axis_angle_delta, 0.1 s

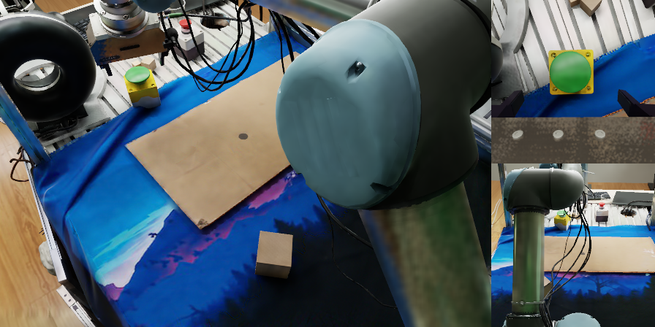R 836 120 130, 27 -10 -96, -34 -94 0, 111. Camera 178 361 629, 45 -40 -79, -64 -77 2

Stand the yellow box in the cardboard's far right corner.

position: 1.0 -0.3 -3.7; rotation: -0.63 0.76 -0.17 0.2
